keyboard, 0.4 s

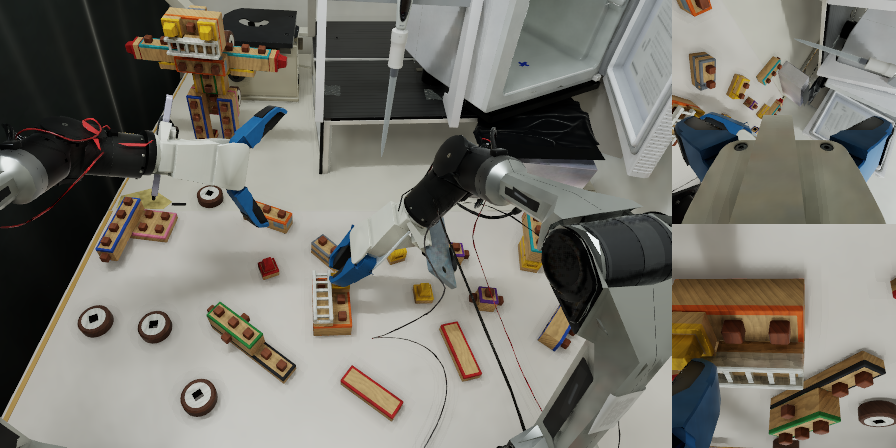R 33 638 454, -50 86 0, 4 2 -100, 15. L -65 487 540, 80 43 41, 15 -81 56, 47. Camera 705, 4 75 66, 100 -5 0

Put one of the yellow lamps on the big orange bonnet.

R> a4 r9 w3 i1 e2 j1 x15
